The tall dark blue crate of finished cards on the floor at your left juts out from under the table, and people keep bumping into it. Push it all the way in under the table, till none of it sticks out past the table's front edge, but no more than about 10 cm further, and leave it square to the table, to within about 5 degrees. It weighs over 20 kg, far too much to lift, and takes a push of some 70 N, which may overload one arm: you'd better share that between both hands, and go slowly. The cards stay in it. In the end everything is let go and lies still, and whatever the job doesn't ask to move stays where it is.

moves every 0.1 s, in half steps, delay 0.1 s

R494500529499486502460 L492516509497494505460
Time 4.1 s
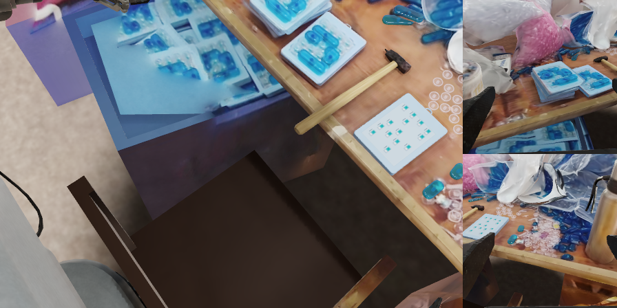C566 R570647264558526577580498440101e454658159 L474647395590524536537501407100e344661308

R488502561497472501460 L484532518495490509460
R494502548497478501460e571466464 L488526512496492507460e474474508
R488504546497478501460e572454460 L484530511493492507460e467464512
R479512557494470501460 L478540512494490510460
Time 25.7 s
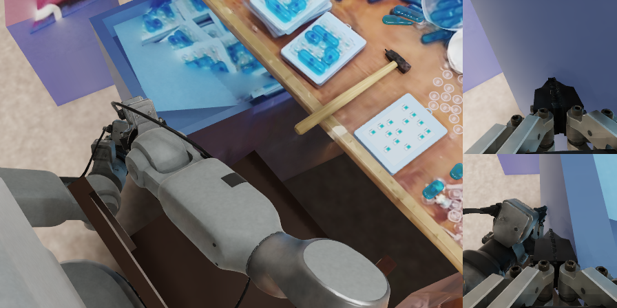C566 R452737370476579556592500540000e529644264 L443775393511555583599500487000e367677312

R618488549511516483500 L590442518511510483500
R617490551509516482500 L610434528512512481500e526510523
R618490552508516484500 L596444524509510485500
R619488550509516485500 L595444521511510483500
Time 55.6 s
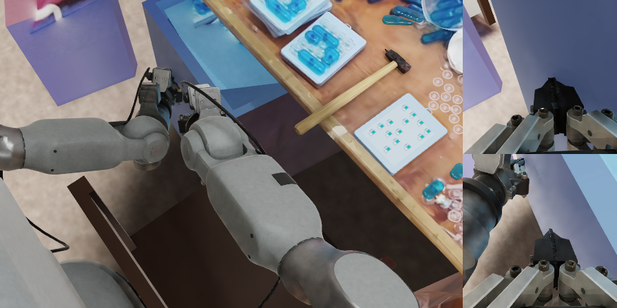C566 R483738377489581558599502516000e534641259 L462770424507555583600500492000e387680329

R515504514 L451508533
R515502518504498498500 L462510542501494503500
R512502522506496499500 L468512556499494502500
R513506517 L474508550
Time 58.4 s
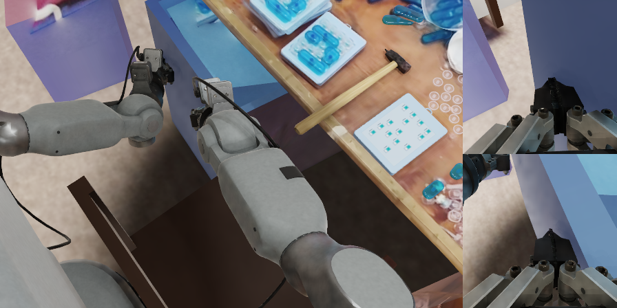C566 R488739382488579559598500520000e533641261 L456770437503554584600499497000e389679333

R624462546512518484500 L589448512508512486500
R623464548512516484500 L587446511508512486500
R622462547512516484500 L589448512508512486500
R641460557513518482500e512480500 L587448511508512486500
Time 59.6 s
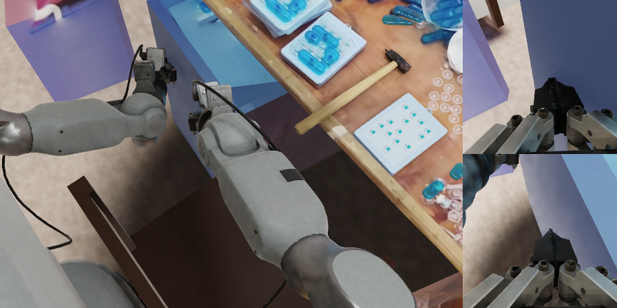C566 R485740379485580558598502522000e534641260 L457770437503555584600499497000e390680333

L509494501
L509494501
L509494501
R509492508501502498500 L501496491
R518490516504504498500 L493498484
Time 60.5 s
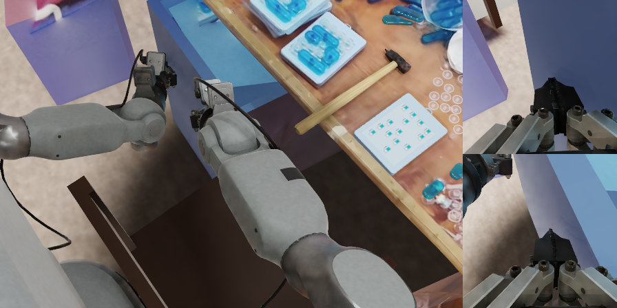C566 R488739382488579560598500519000e534641260 L458770435504554584600500496000e390680332

R522494514502502497500 L511496505
R528492515503504495500 L516492505501502498500
R544488520504508493500 L527484510503504495500
R560484525505510491500 L539476513504506493500
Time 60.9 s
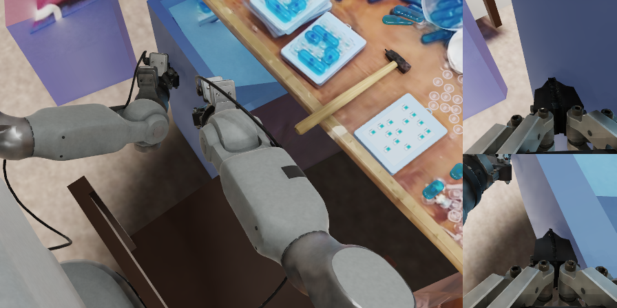C566 R489739383488579560598500519000e533641261 L459770435503554584600500496000e391680332

R572480528506510490500 L551470513504508490500
R586476532508512486500 L563460513505508489500
R594472534508514486500 L566454510507510488500
R602468537509514485500 L573446507507510488500
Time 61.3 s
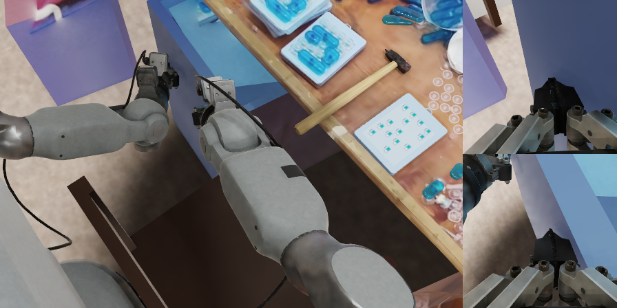C566 R489739383488579560598500519000e533641261 L459771435504555584600500496000e391680332

R606468537509516485500e510494492 L576444510508510486500
R611468541509516485500e509494494 L580446512508510486500
R613468542511516486500 L580448514508510486500
R616466541512516484500 L582448515508512486500
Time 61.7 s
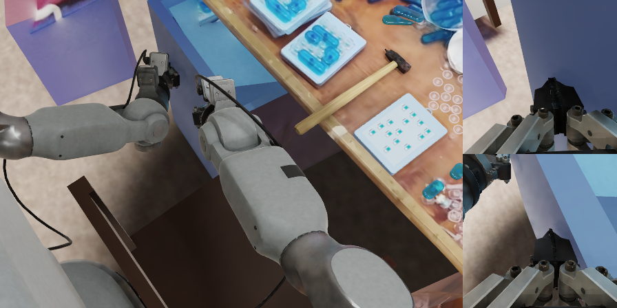C566 R490739383489579560598500519000e533641261 L459770434504554584600500496000e390680332

R617464539512516484500 L584448517508512486500
R618462538511516486500 L584448517508510486500
R619462540511516486500 L600444524509512485500e529498518
R622464542509518485500 L590450522508510486500
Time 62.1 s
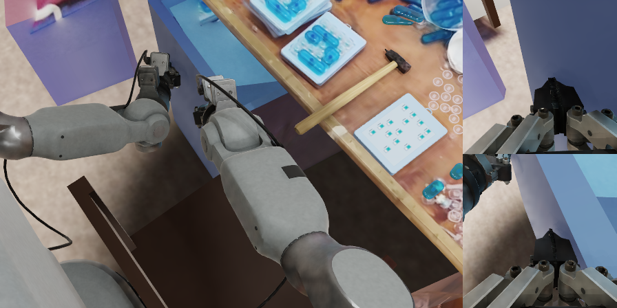C566 R490739383488579560598500519000e533641261 L460769434504554584600500496000e391680332

R622466542509516485500 L588446517508512486500
R617470542509516485500 L585444510508512486500
R613468542509516485500 L581446510507510488500
R613466537509516485500 L581448513507510488500
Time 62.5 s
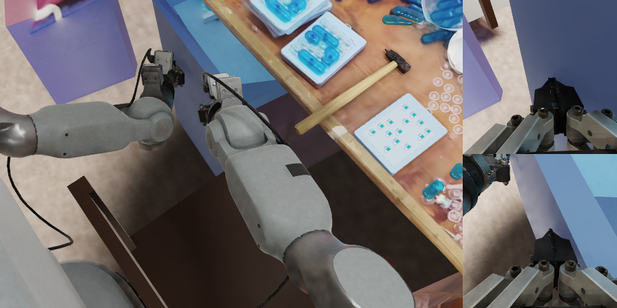C566 R492738384489579560598499519000e533641261 L463769435505554584600499495000e392680334

R629460542511518483500e515478498 L582450515507510488500
R619464540509514485500 L584448517507510488500
R617466542509514485500 L585446515508510486500
R616466541511516483500 L584446512508510486500
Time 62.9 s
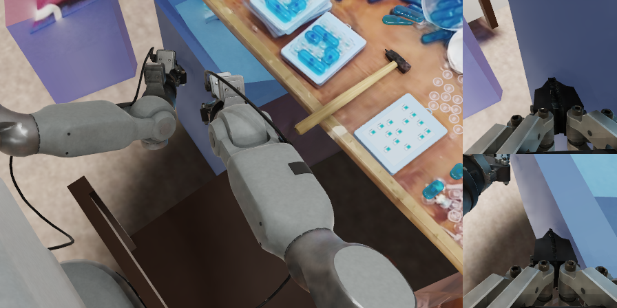C566 R494738385489579560598500519000e533640261 L464768435504554584600499495000e393680334

R613464537511516483500 L580448514507510488500
R612464536509514485500 L579450516507510488500
R612466539509514485500 L594446523508510486500e530496521
R616466541509514485500 L583452521507510488500
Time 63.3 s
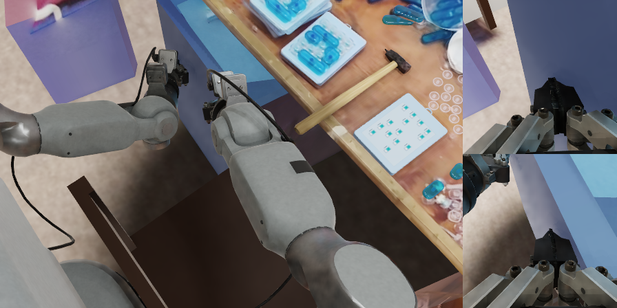C566 R495738385489579560598500518000e534640262 L465768435505554584600499495000e394680334

R614466540509514485500 L582448515507512488500
R611466538509514485500 L580446512507510488500
R609466537509514485500 L577448512507510488500
R610464535509514485500 L579448513507510488500
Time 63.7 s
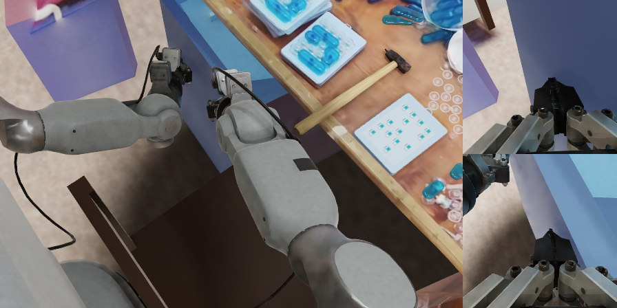C566 R497738386489579560598499518000e534639262 L467767436505554584600499495000e395680335

R613462534509514485500 L582448515507510488500
R613460534509514485500 L582448515507510488500
R613462537509514485500 L583446514508510486500
R611466538509514485500 L581446513508510486500
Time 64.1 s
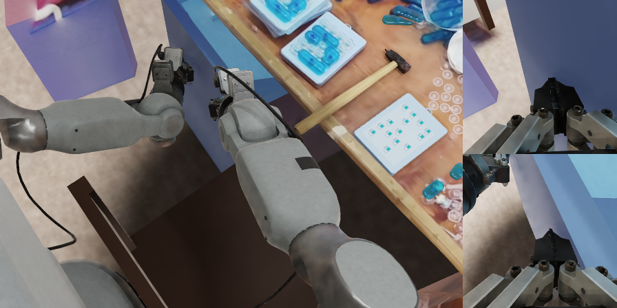C566 R497738386489579560598499519000e534639262 L468767436505554584600499495000e396680336

R630462545512518484500e510484499 L581444510508510486500
R614466540509516485500 L584442509508510486500
R615464538509516485500 L585444510508510486500
R616460534509516485500 L586446513507510488500
